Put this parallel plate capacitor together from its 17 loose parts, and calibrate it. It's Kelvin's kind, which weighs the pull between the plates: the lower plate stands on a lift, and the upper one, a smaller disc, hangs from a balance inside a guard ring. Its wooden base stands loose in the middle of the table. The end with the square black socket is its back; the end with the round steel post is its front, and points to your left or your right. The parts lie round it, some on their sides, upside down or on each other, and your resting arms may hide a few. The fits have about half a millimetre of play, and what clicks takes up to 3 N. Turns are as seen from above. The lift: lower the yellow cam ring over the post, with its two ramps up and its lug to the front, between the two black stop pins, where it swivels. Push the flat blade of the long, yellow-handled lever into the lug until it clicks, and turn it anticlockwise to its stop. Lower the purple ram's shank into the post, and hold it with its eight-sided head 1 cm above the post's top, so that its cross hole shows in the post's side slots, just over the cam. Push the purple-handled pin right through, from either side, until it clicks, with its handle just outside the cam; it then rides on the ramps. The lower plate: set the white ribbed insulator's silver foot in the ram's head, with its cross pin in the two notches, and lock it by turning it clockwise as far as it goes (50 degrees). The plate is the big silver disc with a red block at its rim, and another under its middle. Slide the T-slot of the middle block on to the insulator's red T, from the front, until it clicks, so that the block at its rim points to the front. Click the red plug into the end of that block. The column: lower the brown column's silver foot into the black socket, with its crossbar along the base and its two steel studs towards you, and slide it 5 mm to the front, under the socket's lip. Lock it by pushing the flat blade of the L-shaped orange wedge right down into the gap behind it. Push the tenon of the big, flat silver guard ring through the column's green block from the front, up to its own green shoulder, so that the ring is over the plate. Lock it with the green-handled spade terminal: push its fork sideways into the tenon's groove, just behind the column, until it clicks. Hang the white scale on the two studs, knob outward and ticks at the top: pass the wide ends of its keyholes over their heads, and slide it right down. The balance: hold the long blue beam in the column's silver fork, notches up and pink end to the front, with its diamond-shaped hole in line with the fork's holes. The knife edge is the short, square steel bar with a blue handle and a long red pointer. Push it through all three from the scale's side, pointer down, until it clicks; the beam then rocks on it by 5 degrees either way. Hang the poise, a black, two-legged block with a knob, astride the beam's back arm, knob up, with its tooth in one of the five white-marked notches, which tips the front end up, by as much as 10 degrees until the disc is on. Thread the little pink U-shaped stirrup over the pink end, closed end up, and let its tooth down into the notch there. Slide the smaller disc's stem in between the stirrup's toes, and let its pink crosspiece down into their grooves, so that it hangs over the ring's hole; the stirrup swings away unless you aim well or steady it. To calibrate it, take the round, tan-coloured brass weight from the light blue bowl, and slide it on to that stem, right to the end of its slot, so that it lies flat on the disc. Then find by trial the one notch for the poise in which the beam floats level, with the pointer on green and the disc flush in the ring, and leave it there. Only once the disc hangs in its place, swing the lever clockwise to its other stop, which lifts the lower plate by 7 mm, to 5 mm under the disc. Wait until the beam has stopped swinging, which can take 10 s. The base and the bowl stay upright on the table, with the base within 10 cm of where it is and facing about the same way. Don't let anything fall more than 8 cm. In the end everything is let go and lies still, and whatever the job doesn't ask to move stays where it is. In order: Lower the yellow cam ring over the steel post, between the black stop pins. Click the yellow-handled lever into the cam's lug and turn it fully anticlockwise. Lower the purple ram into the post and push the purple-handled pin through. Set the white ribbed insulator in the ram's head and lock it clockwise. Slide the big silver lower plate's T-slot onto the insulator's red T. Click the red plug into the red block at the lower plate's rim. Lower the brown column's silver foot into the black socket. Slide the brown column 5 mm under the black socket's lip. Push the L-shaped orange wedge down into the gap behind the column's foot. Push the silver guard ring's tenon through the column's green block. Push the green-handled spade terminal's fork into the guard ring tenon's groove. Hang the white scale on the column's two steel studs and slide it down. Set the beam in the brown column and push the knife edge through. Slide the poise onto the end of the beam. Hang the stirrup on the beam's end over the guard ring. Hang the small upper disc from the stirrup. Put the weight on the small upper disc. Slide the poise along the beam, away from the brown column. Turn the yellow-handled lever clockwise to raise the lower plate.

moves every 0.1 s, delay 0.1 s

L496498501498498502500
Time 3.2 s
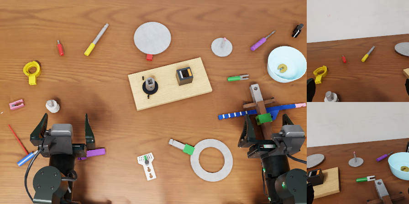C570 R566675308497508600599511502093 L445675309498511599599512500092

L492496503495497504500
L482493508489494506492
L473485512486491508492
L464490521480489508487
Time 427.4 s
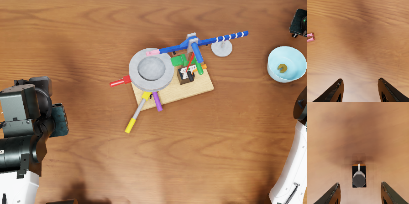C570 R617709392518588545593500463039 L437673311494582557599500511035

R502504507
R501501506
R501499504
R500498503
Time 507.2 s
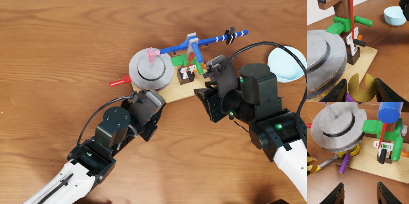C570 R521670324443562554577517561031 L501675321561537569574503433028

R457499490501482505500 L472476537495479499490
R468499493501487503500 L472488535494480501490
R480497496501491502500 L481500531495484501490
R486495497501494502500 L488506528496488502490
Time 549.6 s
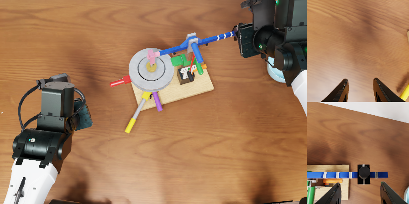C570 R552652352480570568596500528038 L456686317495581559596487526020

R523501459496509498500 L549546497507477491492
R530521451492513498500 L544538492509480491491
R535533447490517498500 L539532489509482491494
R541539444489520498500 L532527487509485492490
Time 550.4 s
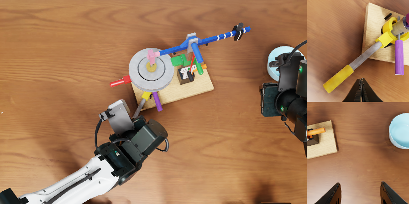C570 R568668318498579561600501501038 L487702312501571570586463536000

R523521477495512499500 L499524490501497501500
R515513488496508499500 L494523492500497503500
R510509494497505499500 L492521494499498504500
R508506498497504499500 L491517495500498504500
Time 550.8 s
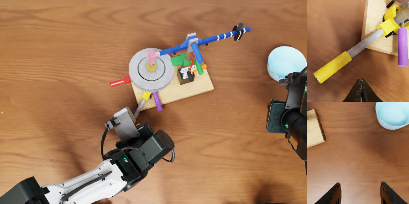C570 R572672313503581559600501493038 L489708310501571571585461537000

R508505498497503499500 L492514496500499504500
R508505499497503499500 L492510496500499504500
R507505499497503499500 L492509495500499504500
R505504499498502499500 L492508495500499504500
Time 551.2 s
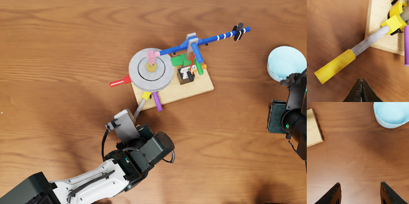C570 R573672312504581558600501492038 L488709310501571571584461537000

R503503499 L492507496500499504500
R502502500 L492507496500499504500
R501502500 L493507496500499504500
L494506497500500503500
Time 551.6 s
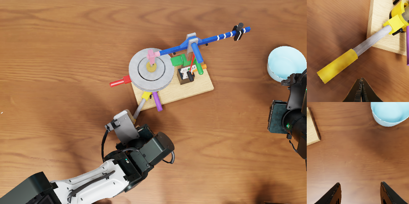C570 R574673312505582557600500491038 L487711309499571571585464538000

L496503499
L498501499
hold
hold
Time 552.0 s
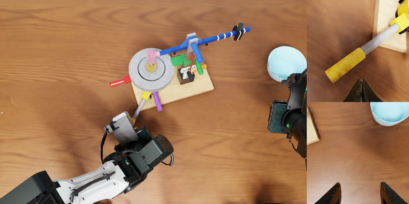C570 R574673312505582557600500491038 L486711309498570571585464538000

hold
L500503500
L500506500
L500509499
L499511499
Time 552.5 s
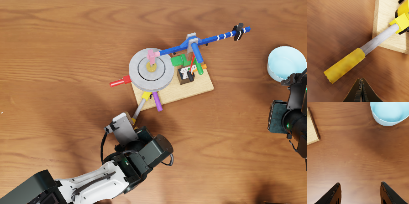C570 R574673312505582557600500491038 L487713309499570571585463538000

L494509502
L488507506499499501500
L481505509499507502500
L476504511499515502500
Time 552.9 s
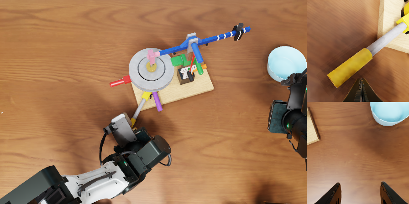C570 R574673312505582557600500491038 L482715312500569573585461537000

L476503510498523503500
L482500510497529504500
L487501511497532504500
L491500512498535503500
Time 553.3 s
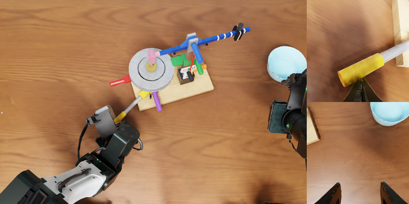C570 R574673312505582557600500491038 L471716317510570571590464523000

L494499513499536502500
L497498514500537501500
L501496517501537500500
L503491524503537498500
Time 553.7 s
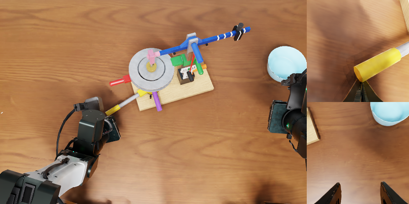C570 R574673312505582557600500491038 L464719320523574563594467505000

L505487528505537497500
L504486530507536496500
L504486530508535496500
L503485530508534496500
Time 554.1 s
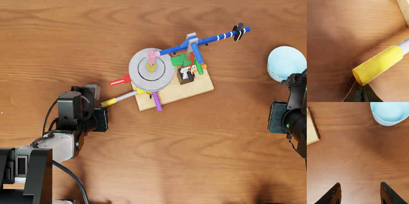C570 R574673312505582557600500491038 L461719328543575550590465476000

L503485531508533496500
L502485533509532496500
L503485535510532496500
L503484536511531496500
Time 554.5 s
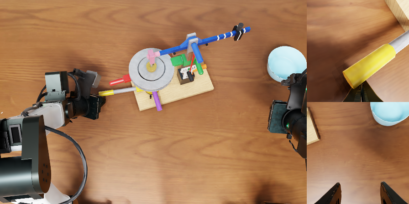C570 R574673312505582557600500491038 L460719335555576535581462456000

L503484537512530496500
L503484538512529495500
L506485539512529494500
L508485539512528494500
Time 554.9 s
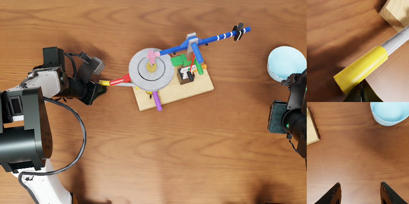C570 R574673312505582557600500491038 L460718345564575515563460434000

L507486529513521494500
L508486527512519494500
L509487523509517494500
L509489526509517493500
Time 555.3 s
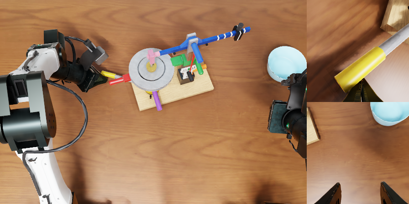C570 R574673312505582557600500491038 L460717352566574507550462422000

L510490519508513493500
L511490517508511493500
L511489515506510493500
L511489516505510493500
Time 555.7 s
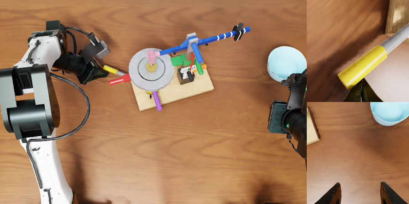C570 R574673312505582557600500491038 L461717356567574501541463417000

L512490516505509493500
L511491516506509494500
L511491515506509494500
L510492512505507494500
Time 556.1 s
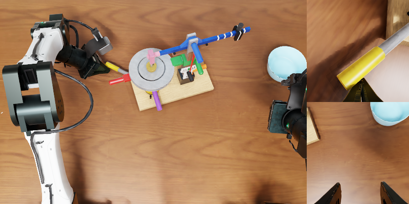C570 R574673312505582557600500491038 L462717358568574496535463414000

L508493510505504494500
L508493508504502494500
L508493508504502494500
L508493508504501494500
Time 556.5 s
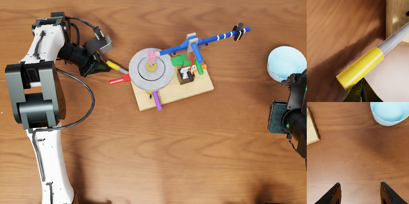C570 R574673312505582557600500491038 L462717359568573495533464413000

L508493508504501494500
L508493506503501494500
L507493506503501495500
L507493505502500495500
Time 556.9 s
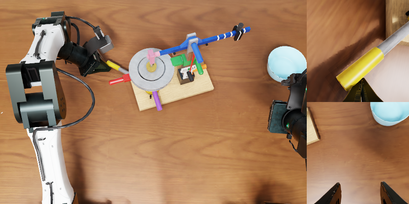C570 R574673312505582557600500491038 L463717359568573494531464412000

L507493505502500495500
L506493504502500496500
L506493504502500496500
L505494503502500497500
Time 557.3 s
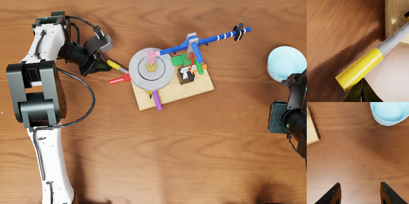C570 R574673312505582557600500491038 L463716359570571494530464412000

L504494503502500497500
L503495502
L502497502
L501497502
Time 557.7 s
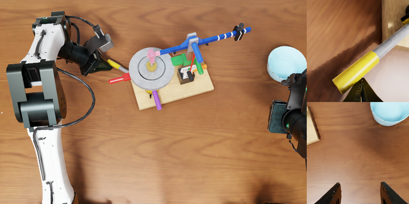C570 R574673312505582557600500491038 L464716360571570495530463412000

L501498502
L501498501
L500498501
hold
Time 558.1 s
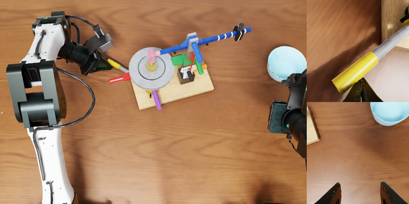C570 R574673312505582557600500491038 L464716360572570495529464412000

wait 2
L496496498499498501500
L493494496499496500500
L492488493499495501500
L490482489499493501500
L486472487498491504500
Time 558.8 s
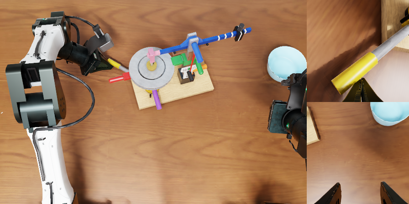C570 R574673312505582557600500491038 L465713360573568499530466411000

L482465486496490507500
L474460483494485513514
L468462480493481518514
L460463473491474523530
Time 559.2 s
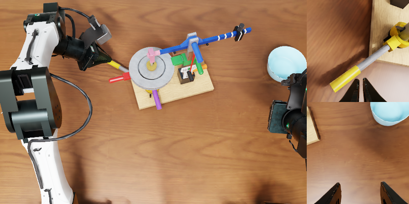C570 R574673312505582557600500491038 L464695359570570510540472413019

L454464470491468526521
L449465460491460526529
L446466453492454526520
L443471441492447523529
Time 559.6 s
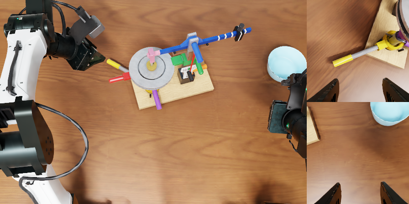C570 R574673312505582557600500491038 L459678351555579528563483424053

L442475434494442520521
L441490425495437515529
L439502421497435512520
L442519427496439509509
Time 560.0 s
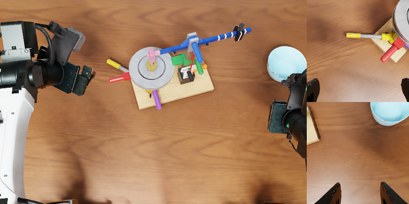C570 R574673312505582557600500491038 L451663329528580554592493462092

L444530436496445507500
L453536453494457507500
L461536464492468507500
L467529477492477507500
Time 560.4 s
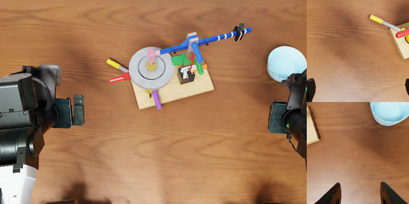C570 R574673312505582557600500491038 L443667314508578562600493497092

L471525484492482507500
L473522487492485508500
L474521488492486508500
L474521488492487508500
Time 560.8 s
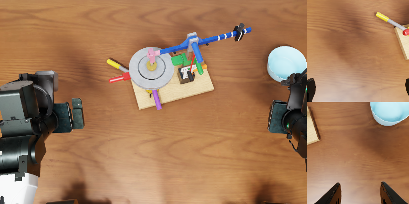C570 R574673312505582557600500491038 L443667313507578562600492499092

L475521488492487508500
L477516490494488508500
L480510492496491507500
L484505495497493506500
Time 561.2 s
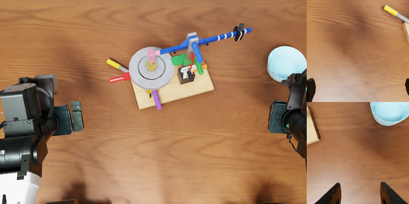C570 R574673312505582557600500491038 L440672311500581558600495506092

L487502497498495505500
L492501498499497504500
L495501499
L498501500
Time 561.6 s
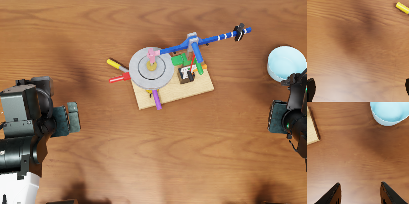C570 R574673312505582557600500491038 L437672311495582557599500510092

hold
hold
hold
hold
